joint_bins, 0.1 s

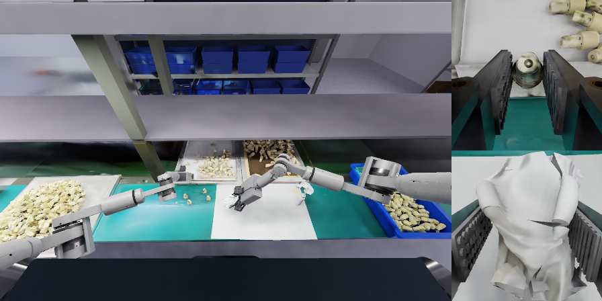R joints -59 81 44 -89 51 61 -27, 397 -35 91, 4 48 -88, 100 -8 0, 50. L joints 57 93 -40 -81 1 72 -71, 555 217 79, 56 -2 -83, -2 -100 1, 21. Torso joints 190. Base. Camera 59 1 818, 69 0 -73, 0 -100 0

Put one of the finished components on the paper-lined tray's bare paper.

128 127 127 124 128 131 129 145 121 128 127 137 123 123 131 52 128 128 128 128
